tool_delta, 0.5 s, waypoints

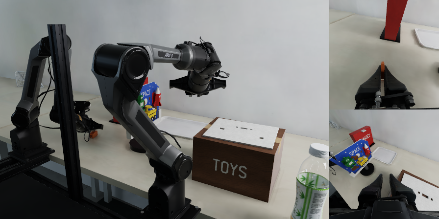R 96 226 859, -2 58 81, 100 1 2, 21. L -310 449 1107, 24 53 81, 96 -1 -28, 7. Camera 491, 0 31 95, 100 0 0

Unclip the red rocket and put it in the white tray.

R500500500500500500528 L500499496500498500538
